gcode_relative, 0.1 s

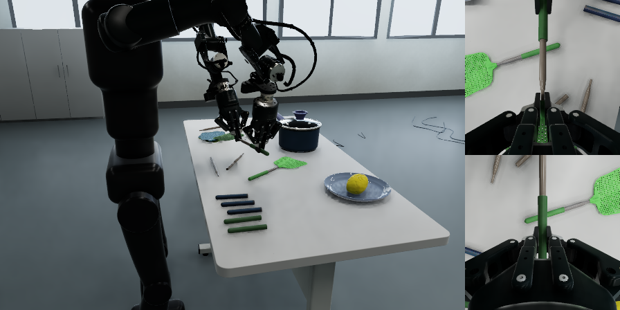R 376 -118 114, -2 27 -96, 95 31 7, 13. L 334 13 109, 20 -42 -88, -95 -32 -6, 8. Camera 69 -1220 509, 18 92 -35, 98 -19 0

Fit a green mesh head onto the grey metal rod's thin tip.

T1 G91 G1 X0.0 Y0.0 Z0.0 A0.0 B0.0 C0.0 S0.0
T2 G91 G1 X0.4 Y-1.0 Z-0.7 A3.0 B1.3 C0.5 S0.0
